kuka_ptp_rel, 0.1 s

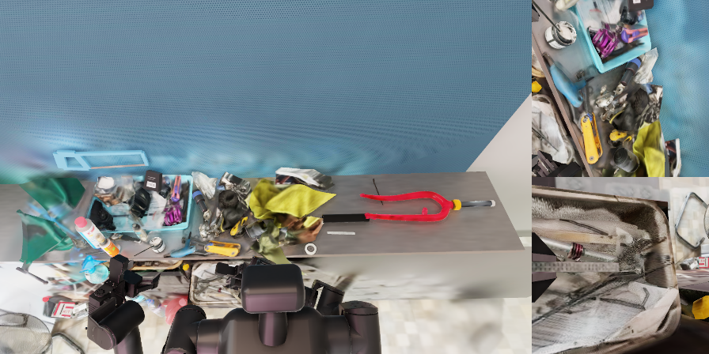R joints -25 0 67 -88 7 60 36, 297 192 55, 3 53 -85, 100 -8 -2, 10. L joints 28 24 66 -154 0 74 -87, 257 432 398, 74 -33 -59, -41 -91 0, 107. Camera -128 -3 1482, 57 2 -82, -1 -100 -3

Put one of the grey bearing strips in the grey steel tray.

R: PTP_REL {A1 -1.25, A2 0.00, A3 1.21, A4 1.14, A5 -3.27, A6 -0.66, A7 -2.24}
R: GRIP(0.0)
